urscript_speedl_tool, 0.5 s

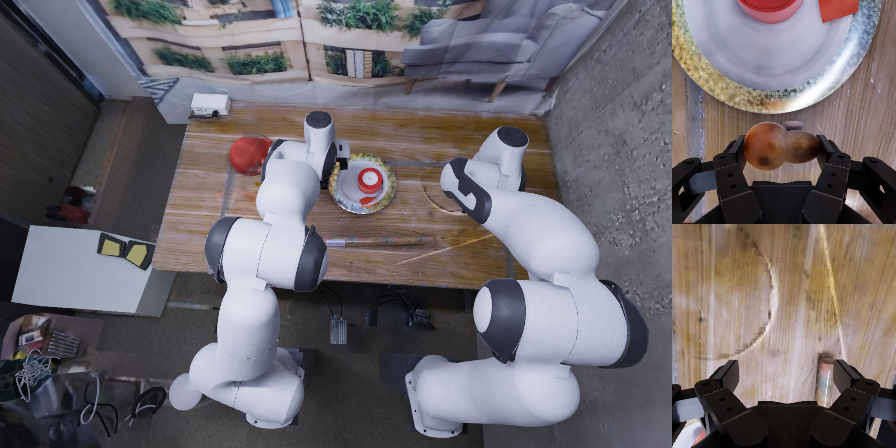R 395 975 448, 0 100 -1, 6 -1 -100, 85. L -47 1064 567, 0 100 0, 6 0 -100, 60. Camera 1163, 0 94 35, 100 1 0

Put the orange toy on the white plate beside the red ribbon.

speedl(in_tool([0.000, 0.000, 0.000, 0.00, 0.00, 0.00]), a=5) # right
rq_move(1) # right
speedl(in_tool([0.104, -0.014, 0.002, 0.00, -0.01, -0.10]), a=5) # left
rq_move(195) # left
